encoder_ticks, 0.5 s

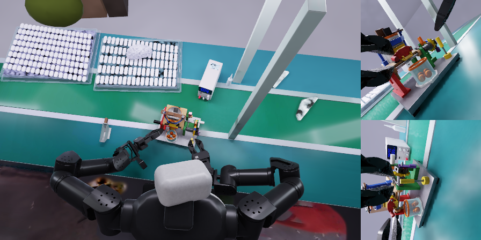R joints -56 -52 112 -129 114 10 65, 374 -56 140, 80 30 -53, -33 94 3, 20. L joints -56 62 -117 -102 -58 31 29, 432 129 127, 65 -74 -19, 30 47 -83, 25. Camera 49 -5 1389, 34 2 -94, 5 -100 0
1411,1456,3326,586,3348,2165,2787,20,1406,2752,718,886,1384,2406,2382,25

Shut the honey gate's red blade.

1411,1456,3326,586,3348,2165,2787,21,1407,2771,712,872,1377,2404,2388,26
